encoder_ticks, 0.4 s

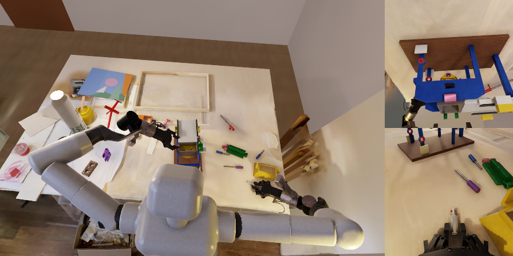R joints 12 106 -72 -97 74 -48 47, 265 -360 13, 46 79 -40, 86 -50 0, 18. L joints -133 55 126 -111 97 -26 43, 376 52 206, 8 -73 -68, 100 8 2, 48. Camera -195 -36 1152, 57 1 -82, 6 -100 3
2185,3251,1226,944,2886,1498,2585,18,538,2678,3487,790,3147,1755,2532,48

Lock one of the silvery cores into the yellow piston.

2186,3249,1230,946,2884,1501,2589,0,538,2678,3487,790,3147,1755,2532,47
